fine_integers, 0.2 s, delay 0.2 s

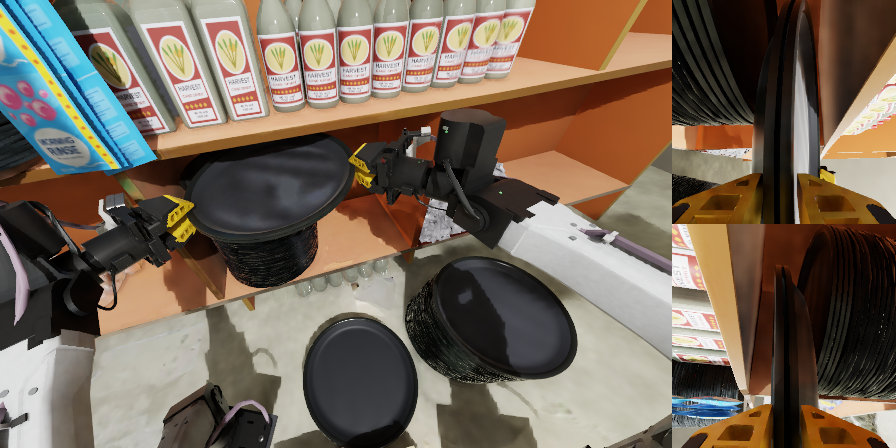R 386 58 642, 47 88 -6, 10 -12 -99, 13. L 253 340 621, 93 -36 -11, 6 -14 99, 15. Camera -6 18 865, 70 17 -69, 15 -98 -8
38582,5772,64214,-16324,2846,-4811,1297,25269,33951,62149,15145,9260,9728,1543

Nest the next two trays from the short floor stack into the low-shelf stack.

41115,11518,62763,-16147,2907,-3955,836,27791,37902,62044,14629,9755,10149,917
